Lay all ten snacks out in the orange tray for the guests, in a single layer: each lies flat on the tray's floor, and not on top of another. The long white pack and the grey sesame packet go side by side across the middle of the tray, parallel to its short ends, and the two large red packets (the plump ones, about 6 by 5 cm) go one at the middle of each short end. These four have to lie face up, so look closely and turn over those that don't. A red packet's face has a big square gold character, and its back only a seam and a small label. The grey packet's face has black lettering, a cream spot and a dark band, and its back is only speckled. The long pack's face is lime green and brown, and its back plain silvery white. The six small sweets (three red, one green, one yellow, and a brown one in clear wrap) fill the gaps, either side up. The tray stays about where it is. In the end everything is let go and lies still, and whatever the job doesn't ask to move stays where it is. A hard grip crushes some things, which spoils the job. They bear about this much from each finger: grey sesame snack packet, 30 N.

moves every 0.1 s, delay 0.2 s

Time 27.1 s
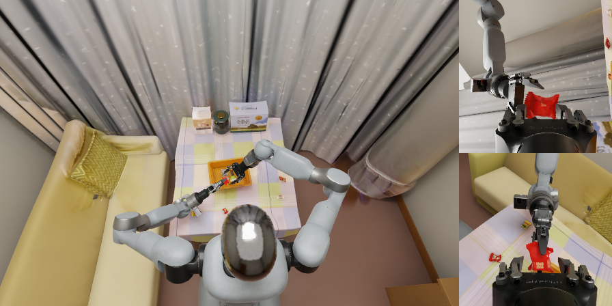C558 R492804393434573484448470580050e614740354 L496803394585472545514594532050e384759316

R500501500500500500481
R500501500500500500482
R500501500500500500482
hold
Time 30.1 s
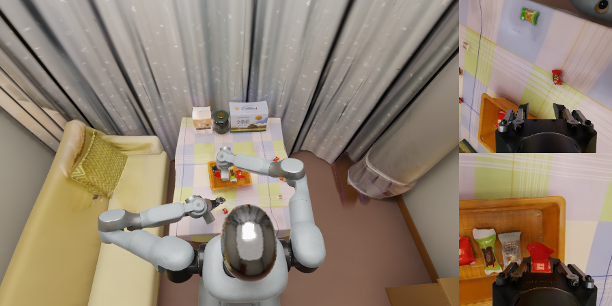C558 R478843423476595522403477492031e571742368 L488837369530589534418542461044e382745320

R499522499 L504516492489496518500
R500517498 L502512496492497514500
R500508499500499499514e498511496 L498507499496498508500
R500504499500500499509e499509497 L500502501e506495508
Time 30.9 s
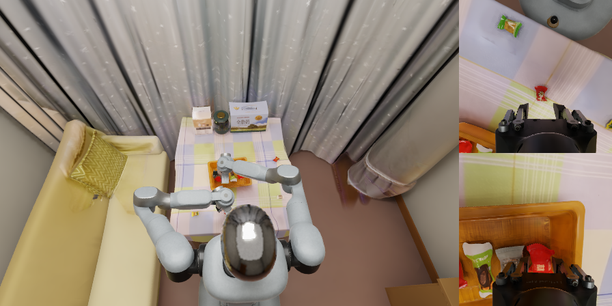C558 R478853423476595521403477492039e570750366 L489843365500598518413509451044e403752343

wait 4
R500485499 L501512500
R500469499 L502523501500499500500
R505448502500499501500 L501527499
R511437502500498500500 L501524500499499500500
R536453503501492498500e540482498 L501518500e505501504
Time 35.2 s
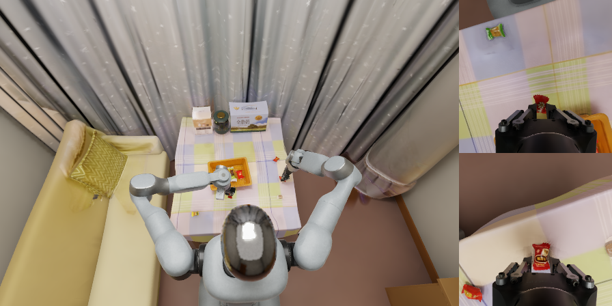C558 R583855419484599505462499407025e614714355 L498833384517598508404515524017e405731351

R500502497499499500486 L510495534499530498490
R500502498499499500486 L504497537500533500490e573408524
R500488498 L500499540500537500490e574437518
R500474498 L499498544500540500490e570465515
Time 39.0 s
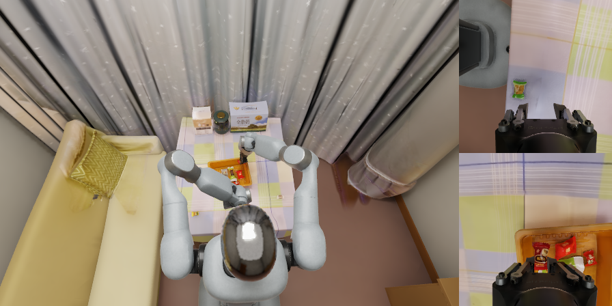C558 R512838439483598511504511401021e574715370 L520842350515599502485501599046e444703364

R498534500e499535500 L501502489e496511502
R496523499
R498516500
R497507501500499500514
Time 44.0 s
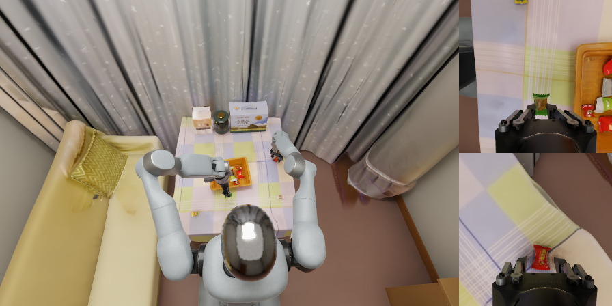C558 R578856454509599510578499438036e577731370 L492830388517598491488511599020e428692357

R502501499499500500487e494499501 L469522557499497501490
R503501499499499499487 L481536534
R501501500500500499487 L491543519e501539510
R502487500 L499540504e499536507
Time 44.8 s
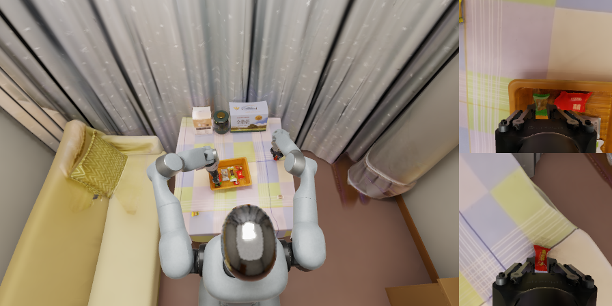C558 R578848454510599510579499438020e578724370 L480852409516598489485513598020e431711363

R502494500 L500502502501500500509e497504500
R502500498 L500500501500500499506
R502500499
hold
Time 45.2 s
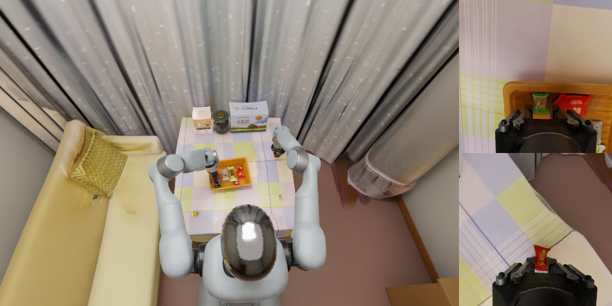C558 R578844454510599510579499438020e579719370 L480854410516598490485513598028e431714363

hold
hold
hold
hold
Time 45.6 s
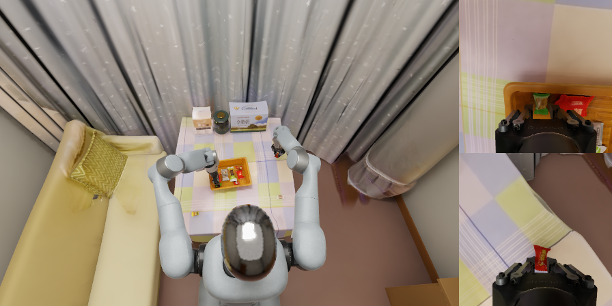C558 R578844454510599510578498438020e578718370 L480854410517598489485513598028e430713363

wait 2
R487495491499504500490 L500485500
R475490483499507500490 L500471500
R455482474498509499490 L498452498501500501519
R446479466497512499490 L497443493500500501519
R439478463497512499490e493473496 L485455474501501502513
R442478462497513498490e496480497 L471474456503501504500e462465473
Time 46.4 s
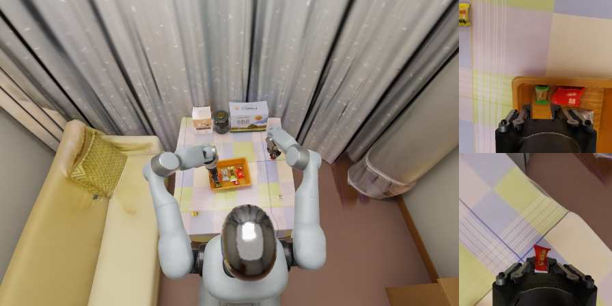C558 R564838444513599506568496426020e576709369 L479837410516598490485512598044e425703359

R438483462497513500490 L463496439501501505500
R437487462497513500490 L465505437501501505500
R438494461497514499490 L465516438501501505500
R439498462497514498490e484511504 L466522440502501505500e481493484
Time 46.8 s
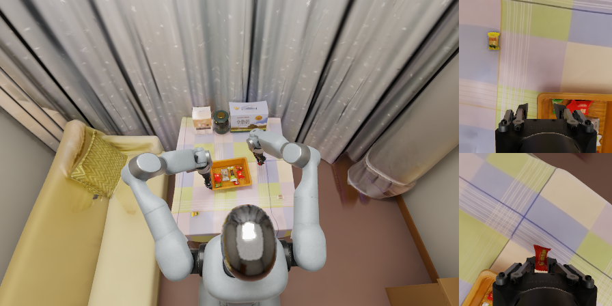C558 R541831429516599498550491414020e571703369 L465831392509600496484505599047e413691350

R449514467497511498490e489527506 L468525443501501505500e488495489
R455530472497509501490 L470523447501501504500
R477540483498505500490 L476519459501501503500
R491542495 L482514467500500503500e499499499
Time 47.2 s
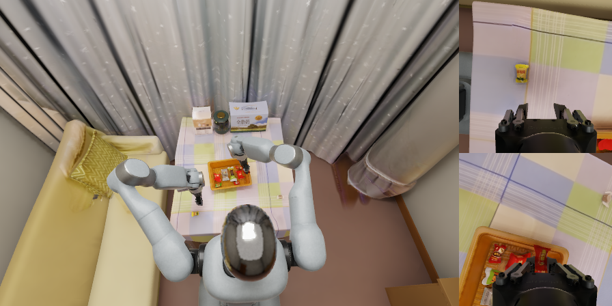C558 R523833417518598493535487407020e564707370 L453839374503600500484500599047e406689344

R500538500e502538502 L492507483e509494504
R498532499 L497502493
R499522500
R500515502
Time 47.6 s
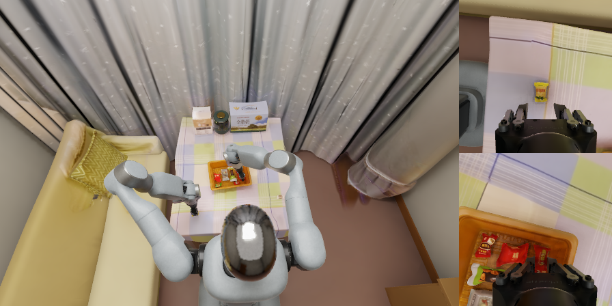C558 R518849414518598491533485407020e561721371 L447844364500600501484499599047e404689343

R499507502500500501514 Le508494503
R499502500500500500509 Le508494503
R500499501501500500506
hold
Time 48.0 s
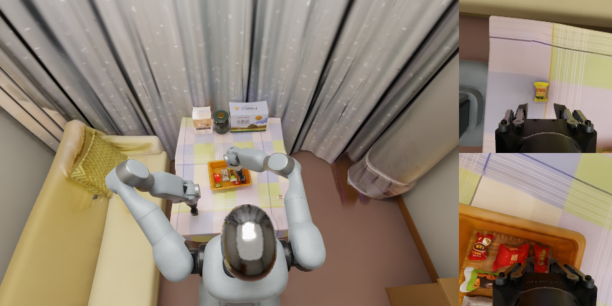C558 R518854414517598491532485407024e561727371 L447844364500600501484499599047e406688344

hold
R501499502
R501499502
hold
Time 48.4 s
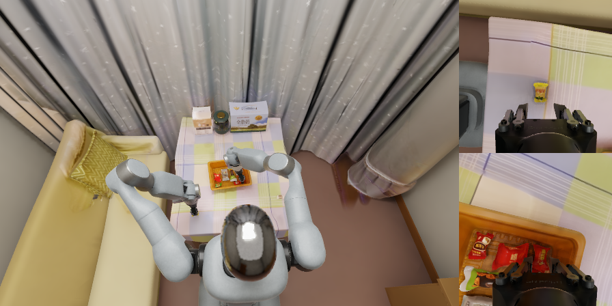C558 R518854413517598491533486407028e561727371 L447844364500600501484499599047e406688344

hold
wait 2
R500484500 L498511500500501500500
R500468500 L495522500500502500500
R504447499500501501519 L492526499499502500500
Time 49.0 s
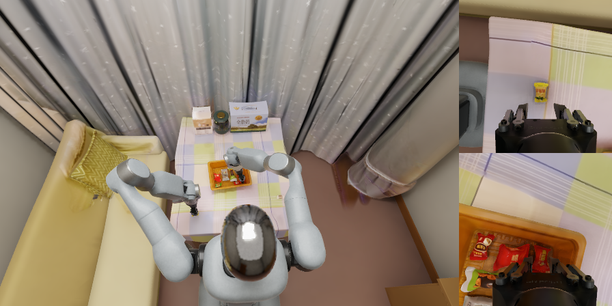C558 R519853413518598491532486406028e563723371 L447845364500600501485499599047e407689345

R510438494500502502519 L493524501500502500500
R532455484501505506513e564466489 L495518501
R551477472502508509500e586479480 L496513500500501500500
R564498462500510509500 L497507501500501500460
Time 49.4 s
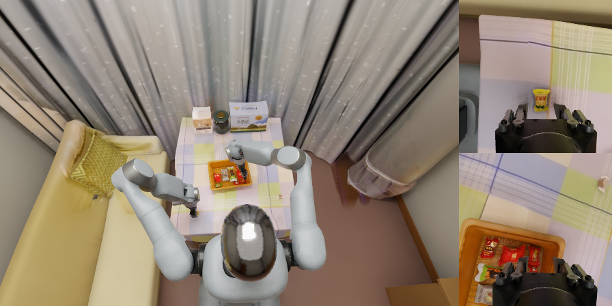C558 R522834413515599492530488405044e573712369 L445854364500600501488499599047e407695348

R560505461500509510500 L498503501500500501460
R560516462501509510500 L499501502500500500472
R560521463501509510500 L500501501500500500488
R557524464500508509500e556507454 L499501501500500500488
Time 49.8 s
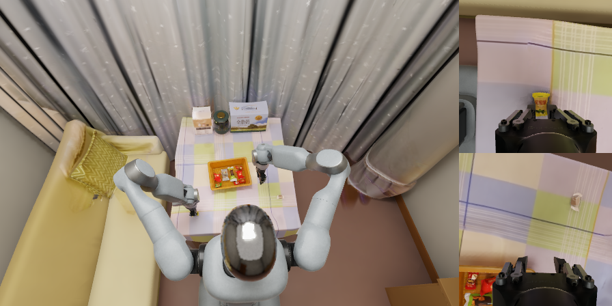C558 R547832402500600495518495402046e607708358 L444856364500600500489500599020e408697349

R555526465500509508500e548507453 L499500501500500500488
R543520473500507506500 L499487500
R532514480500505505500 L499473500
R515507490500502503500 L501469500
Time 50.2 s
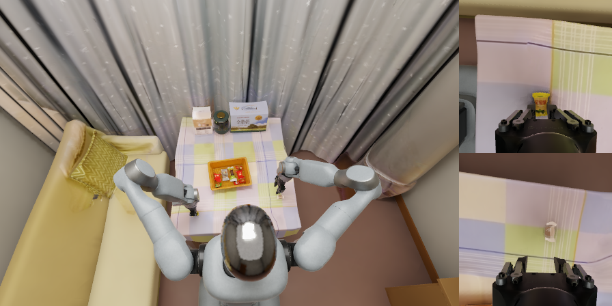C558 R569841390488599497507498400046e630711341 L444855364500600500489500599020e408696348

R506504494 L501471499
R499501498 L500484498
R499501498 L500495499
L499500497e503498501
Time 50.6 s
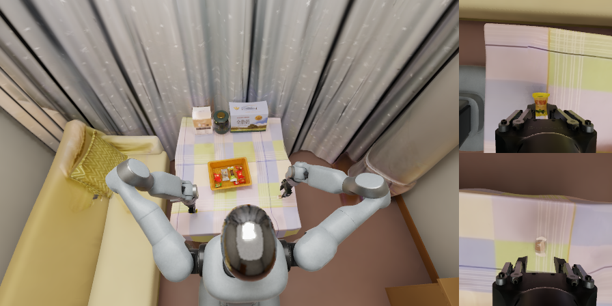C558 R576843387484599498504499400046e635712334 L444844365500600501489499599020e406687344

Le503498501
hold
hold
hold
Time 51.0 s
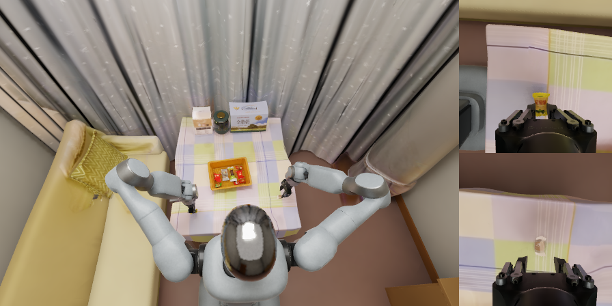C558 R575843387484599498504499400046e635713334 L444844364500600500489500599020e407686344

hold
R500512500500501500500 L507495515501500500490
R500524500 L514490530
R501527499499502500500 L522483552504501500490
R501524501 L526479563505500501490
R500517502 L529477568505500501490
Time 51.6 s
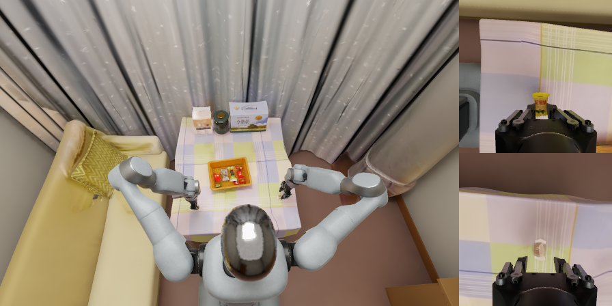C558 R575851386484599498503498400046e634716336 L449840374500600501489499599020e412685346

R500512501 L529477569504501500490
R500506502501501500461 L529483569504500500490
R500502502500501500460 L530487572505500500490
R501502498499501500472 L530493572505500500490
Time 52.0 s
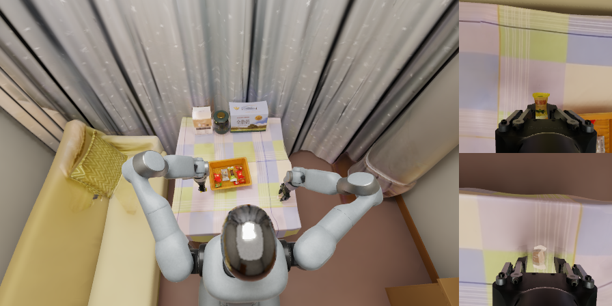C558 R576856387484599498502499400040e633719338 L460832396500600505490495599020e422684351

R501501498499501500485 L530496573505499500490
R501501498499500500485 L527509565504499500490
R501501498499500500485 L524520560504500500490
R501488498 L512534537e512549515
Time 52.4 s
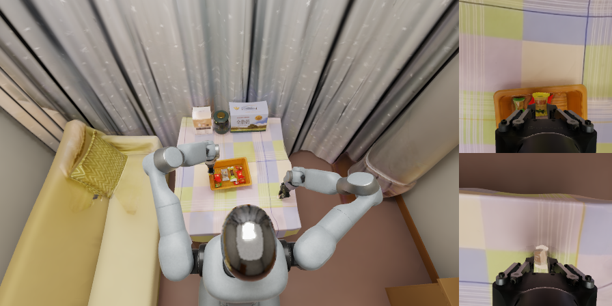C558 R575856387484599499501499400022e633718338 L472831423499599510490490599020e436691359

R501474498 L505541519e499547510
R500466504 L500540504
R499468505 L500533502
R499481503 L501522503
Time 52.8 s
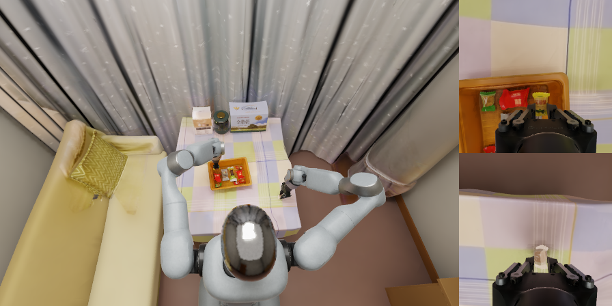C558 R576848386484599497501497400022e634716336 L476847435499599512491487599020e442710365

R500492503 L501516502e495519501
R501498501 L501507502501500500514e494512500
R501498502501500500488 L501503500500499499509
R500498502501500500488 L500500501500499500506
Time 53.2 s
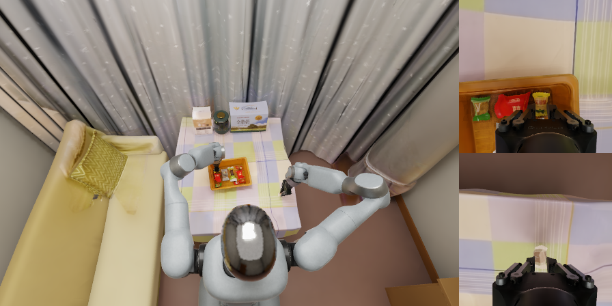C558 R575844386484599497501497400020e635713334 L476854436499599513491487599020e442717366

R500498503501500500488
R500498502
R500499502
hold
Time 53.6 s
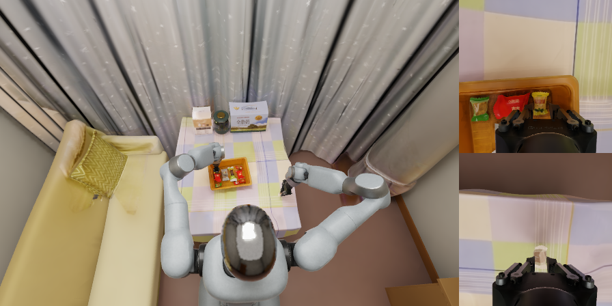C558 R575844387484599498502498400020e635713334 L476854436499599513490486599028e442717366

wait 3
R486496504 L500486499
R471491509499499500490 L500471499
R450485514498497500490 L497451500
R440483517497496500490 L494442497
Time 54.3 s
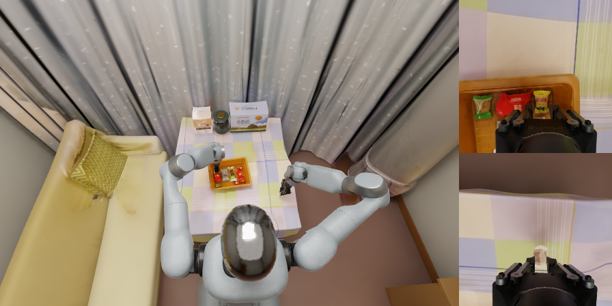C558 R570842388484599498501498400019e632712338 L477848436499599513490487599028e439713365

R434481518497495500490 L477455483e463462484
R435481519497496500490 L460473470e452468479
R434483520497496500490 L449492457499500500540
R434485521498496500490 L451498458499502500540
